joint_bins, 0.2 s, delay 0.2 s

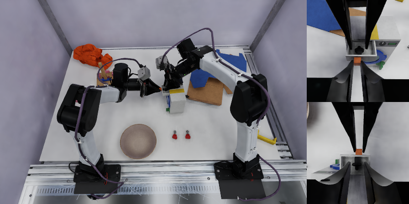R joints 27 118 103 -54 -45 -59, 364 -4 142, -9 76 -64, 99 10 -3, 22. L joints -18 108 55 30 65 21, 362 33 126, 9 -98 -15, -100 -10 1, 12. Camera -137 47 855, 50 1 -86, -1 -100 -2

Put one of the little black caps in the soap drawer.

124 123 137 115 128 124 65 128 128 128 128 128 128 0
